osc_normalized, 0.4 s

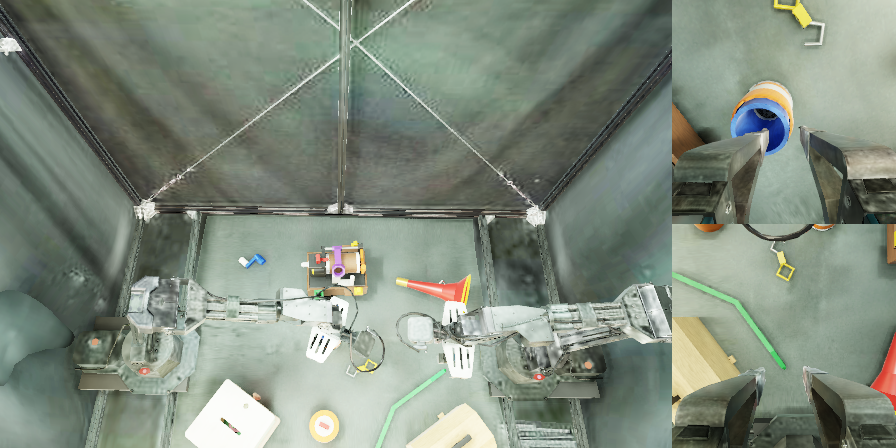R -21 -215 228, -2 23 -97, 100 -3 -3, 30. L 31 31 100, 0 -3 -100, -92 40 -1, 25. Camera -229 12 1245, 45 0 -89, 2 -100 1

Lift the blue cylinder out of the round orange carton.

[0.000, 0.000, 0.000, 0.000, 0.000, 0.000, -0.20, -0.002, -0.001, -0.007, 0.000, 0.000, 0.000, 0.02]
